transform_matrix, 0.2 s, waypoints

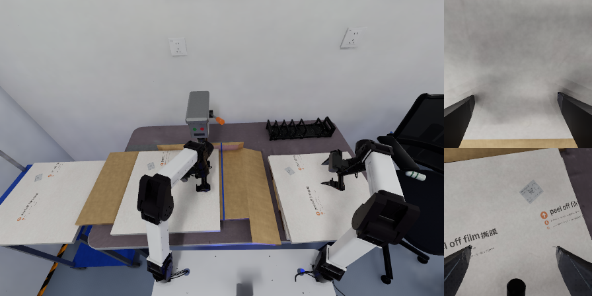R 338 -369 174, 32 40 -86, 93 -28 22, 88. L 351 152 92, 0 -7 -100, 100 6 0, 87. Camera -119 55 863, 67 2 -75, 0 -100 -3
right matrix: 0.155 0.935 0.320 0.338 0.873 -0.281 0.398 -0.369 0.462 0.218 -0.860 0.174; gripper: 0.088
left matrix: -0.060 0.998 0.004 0.351 0.995 0.060 -0.074 0.152 -0.074 0.000 -0.997 0.092; gripper: 0.087

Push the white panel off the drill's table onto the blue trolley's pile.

right matrix: 0.135 0.956 0.261 0.328 0.910 -0.223 0.348 -0.397 0.391 0.191 -0.900 0.163
left matrix: -0.046 0.999 -0.018 0.347 0.997 0.044 -0.071 0.192 -0.070 -0.021 -0.997 0.083; gripper: 0.088
